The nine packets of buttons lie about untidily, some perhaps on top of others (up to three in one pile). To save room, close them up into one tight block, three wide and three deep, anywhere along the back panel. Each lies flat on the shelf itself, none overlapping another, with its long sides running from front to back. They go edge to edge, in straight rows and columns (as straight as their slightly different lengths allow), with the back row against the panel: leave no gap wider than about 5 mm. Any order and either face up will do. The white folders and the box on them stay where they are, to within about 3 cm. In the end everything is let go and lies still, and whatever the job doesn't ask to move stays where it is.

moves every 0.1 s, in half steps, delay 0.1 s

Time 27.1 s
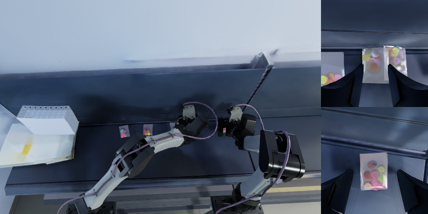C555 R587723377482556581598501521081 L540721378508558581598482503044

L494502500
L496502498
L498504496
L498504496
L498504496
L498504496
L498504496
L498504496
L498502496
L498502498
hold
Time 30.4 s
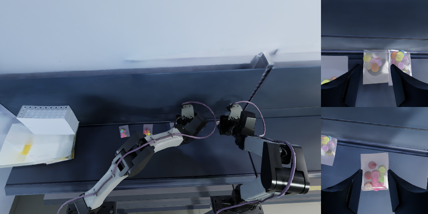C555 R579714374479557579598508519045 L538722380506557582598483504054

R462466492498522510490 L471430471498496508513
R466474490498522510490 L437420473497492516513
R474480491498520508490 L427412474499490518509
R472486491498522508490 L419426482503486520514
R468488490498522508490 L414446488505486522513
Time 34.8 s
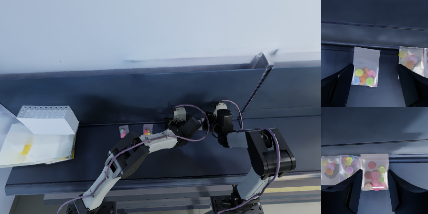C555 R564721381486558580598518504045 L522722376490556582599499513080

R500506504500500500514 L478460491494510504500
R498510504500500500508 L472462493494514504500
R498508504500500500505 L480464497498514500500
R500508502 L492466504500512498500
R500504504502500500486 L504466506502510496500
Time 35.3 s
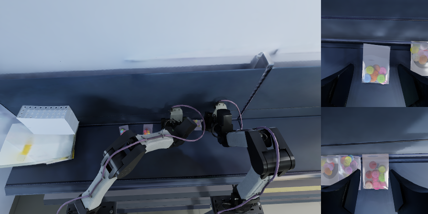C555 R564722381486559580598518504053 L517724374492560580600502509080

R498502504502500500486 L506464504504508498500
R498502504502500500491 L506464504502506498500
R498502504 L506464502502506498500
R500502504 L506464502
L504466502
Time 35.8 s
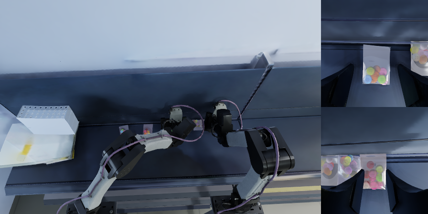C555 R564722381486559580598518504039 L517724374493559580600502506080

L504466502
L504466502
L506468504
L504478504
R500500498500500500517 L502490502
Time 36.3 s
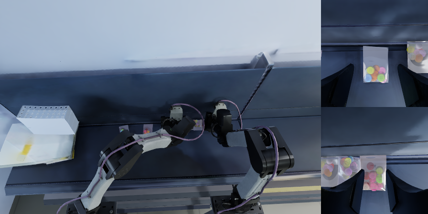C555 R564722382486558580598518504039 L518720374496559581600502504080

R500500498500500500517 L502496502
R500502498500500500511 L502496502
R500504496 L502496502
R500502496 L502496502
R500504496 L504496502
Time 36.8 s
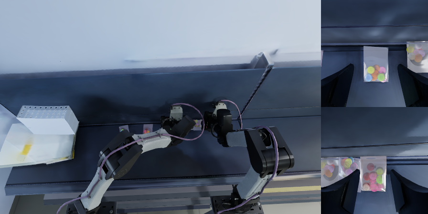C555 R564722382486557581598518504056 L517720374496559580600502504080

R500494494 L504496502
R500484492 L504496502
R501464482 L504496502
R501444472 L504496502
R526430465494514498509 L502496502
R550434458488528495509 L502496502
R546466462484526495505
R560482461482530495509
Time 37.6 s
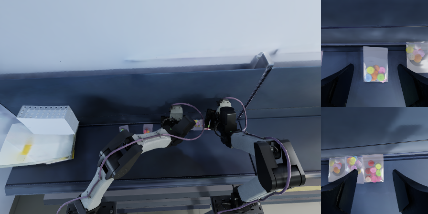C555 R568711378493557582598517497064 L518720374496559580600502504080

R574486460482532495509
R578480460484532495505
R582472458488534495509
R582474456486534497509
R576478458486532497506
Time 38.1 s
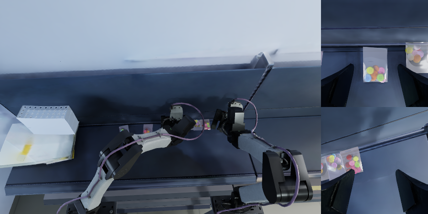C555 R582710372510564576596513476081 L518719375496559581600502504080

R578480456486532497500
R578480456486532497500
R576478458488530499500
R578478456488532499500
R578480454488532499500
